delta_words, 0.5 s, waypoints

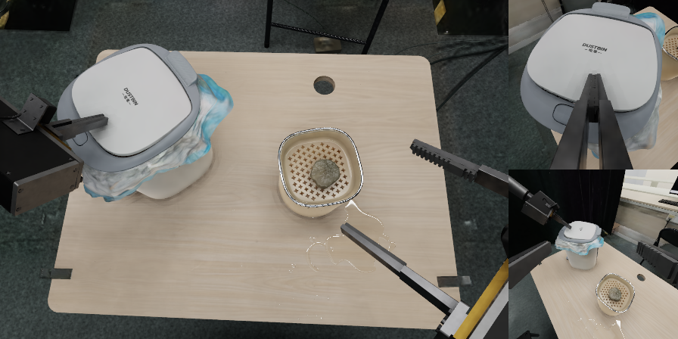R 110 294 74, -68 37 63, 68 0 74, 92. L -234 461 223, 41 71 57, 80 1 -59, 0. Camera 737, -2 95 31, 100 2 0

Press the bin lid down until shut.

R down 1 away 1 tipaway 0 L down 6 tipaway 0
